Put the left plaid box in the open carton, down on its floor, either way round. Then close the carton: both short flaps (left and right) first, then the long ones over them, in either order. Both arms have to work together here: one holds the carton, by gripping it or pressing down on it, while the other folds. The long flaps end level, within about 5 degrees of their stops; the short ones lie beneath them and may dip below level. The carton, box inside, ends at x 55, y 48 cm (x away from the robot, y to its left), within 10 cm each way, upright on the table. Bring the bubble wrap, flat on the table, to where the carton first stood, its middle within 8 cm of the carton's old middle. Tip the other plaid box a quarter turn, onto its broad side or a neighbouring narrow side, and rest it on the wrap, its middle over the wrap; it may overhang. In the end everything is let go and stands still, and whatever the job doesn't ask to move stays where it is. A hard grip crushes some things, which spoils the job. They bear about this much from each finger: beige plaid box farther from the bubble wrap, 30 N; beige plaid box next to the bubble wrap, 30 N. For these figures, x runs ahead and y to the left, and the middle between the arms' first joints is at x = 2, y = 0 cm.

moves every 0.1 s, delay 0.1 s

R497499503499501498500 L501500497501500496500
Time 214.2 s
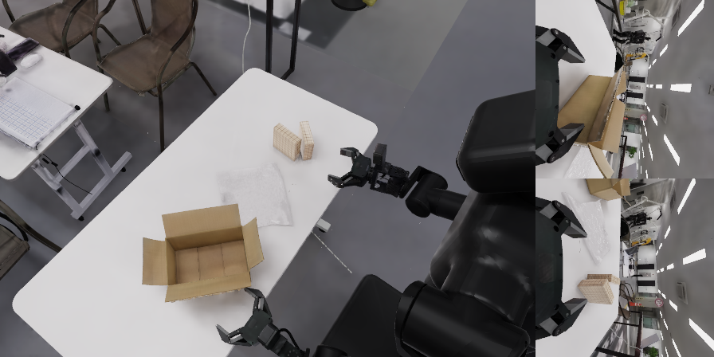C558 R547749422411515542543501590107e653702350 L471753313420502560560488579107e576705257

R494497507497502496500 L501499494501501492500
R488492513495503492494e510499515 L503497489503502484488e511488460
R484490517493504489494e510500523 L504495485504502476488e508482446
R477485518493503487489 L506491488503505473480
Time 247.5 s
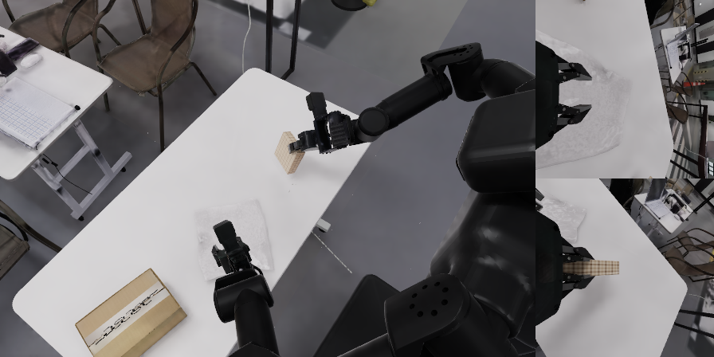C558 R517742423448581526582540540023e623665425 L465769355465569563587499549051e507681257

R466503437491488514500e493527483 L484508452
R468507437490489513500 L488508463497500500500
R468507438491489512500 L496497478
R467507438492489512500 L499487485
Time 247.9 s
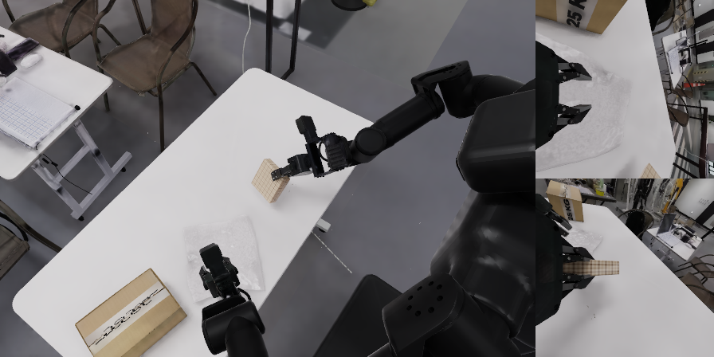C558 R502742397429570506564561546023e618674418 L459769341465570562587500549051e507676246

R467507438492488512500 L506469479
R468508437492488512500e480525471 L507454470
R469504441492489512500e481524469 L508452456
R470503442491490512500 L511454452
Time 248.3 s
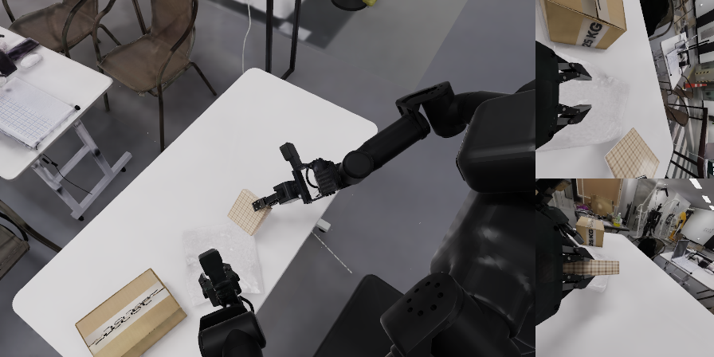C558 R490744374419557487545575548023e610681410 L463756333465570562587500549051e507668236

R478501460494492509500 L509467462
R486501474496495506500 L505478474
R494502490498498503500 L503490488
R499502496 L500497495
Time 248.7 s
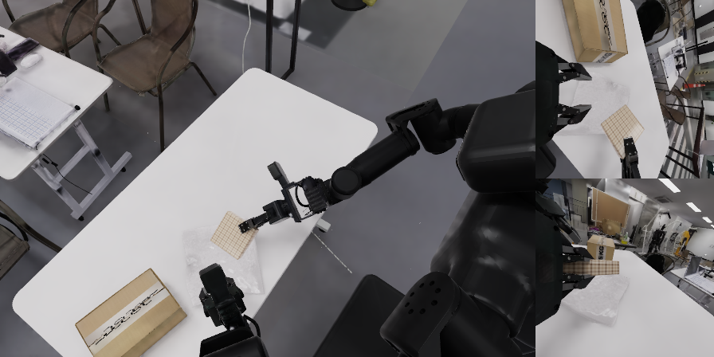C558 R482744359414545475531584545023e604686402 L466744320465571562587500549051e508654224

hold
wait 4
R495505493
R489510485
R482518472
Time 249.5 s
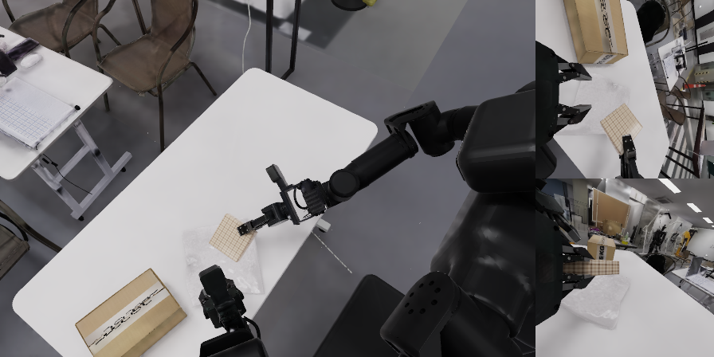C558 R480746357415545474531584545024e601687397 L466744320465571562587500549051e509653223

R478525467
R485525476
R494522489
R499517499
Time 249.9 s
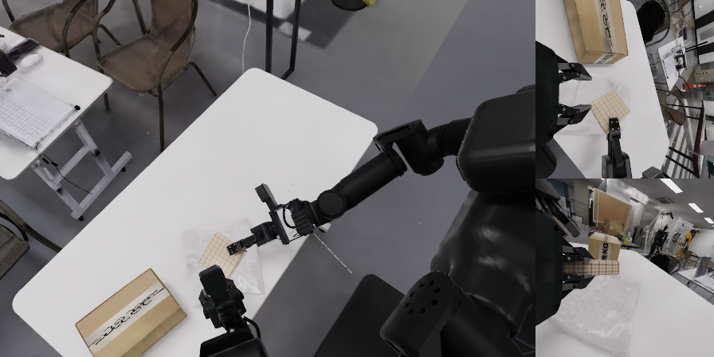C558 R474754348414544474530584545024e594688387 L466744320465571562587500549051e509653223

R501511498
R502506502500500499532
R504505505500499499532
R506505512500500500527
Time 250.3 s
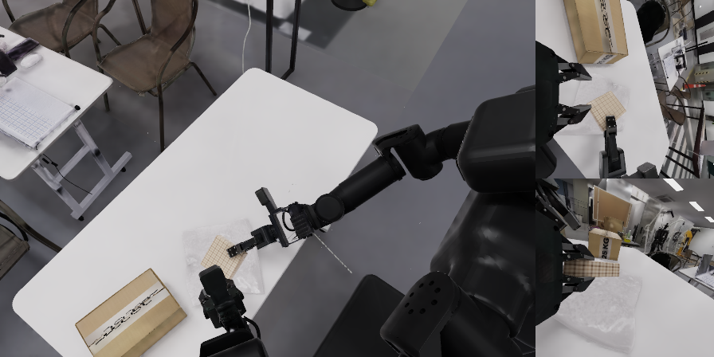C558 R475758348415545473531584545049e593689385 L466744320465571562587500549051e509653223

R506506517500500500511
R507507518500500500509
R507506518501501500506
R511498521
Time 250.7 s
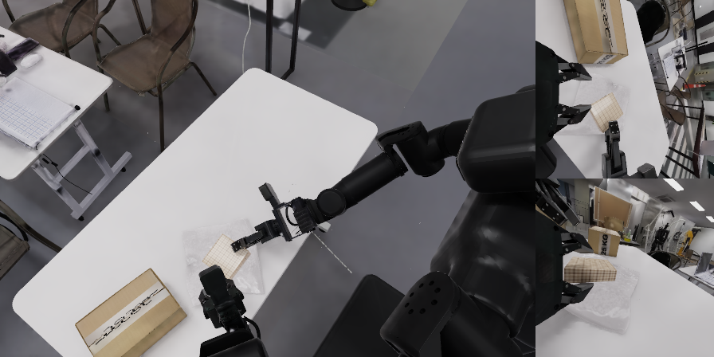C558 R477761355415545474531584545063e596689389 L466744320465571562587500549051e509653223

R514491521
R524479525
R533469526
R540462527
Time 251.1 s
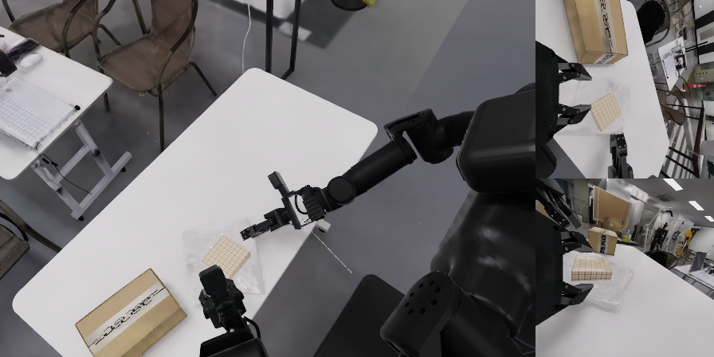C558 R487753364415545474531584545064e606687400 L466744320465571562587500549051e509653223

R543461525e554489535
R532471519e541492522
R521482512
R510492504
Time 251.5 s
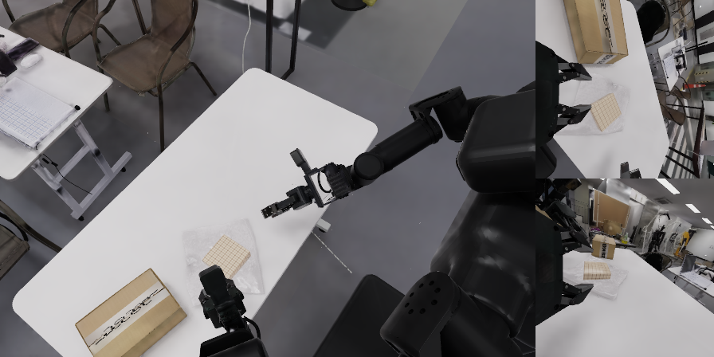C558 R499742371415545474531584545064e621684411 L466744320465571562587500549051e509653223

R503497502
hold
hold
hold
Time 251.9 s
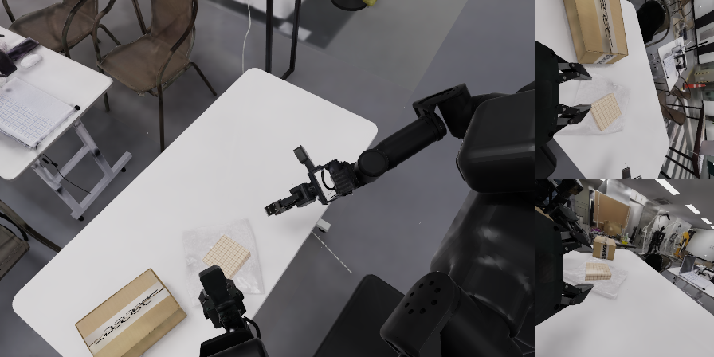C558 R500741372414545474530584545064e623683412 L466744320465571562587500549051e509653223

hold
hold
hold
hold
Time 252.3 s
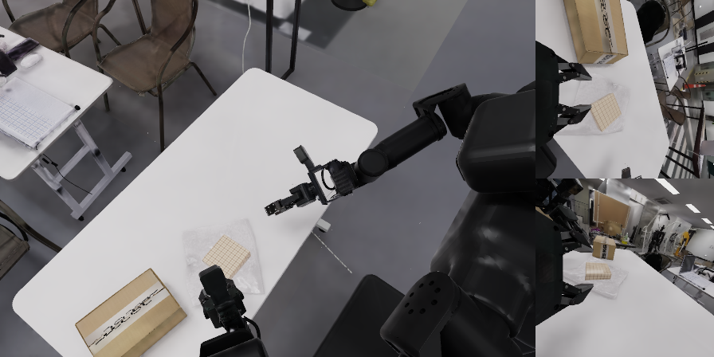C558 R500741372415545474531584545064e623683412 L466744320465571562587500549051e509653223

hold
hold
hold
hold
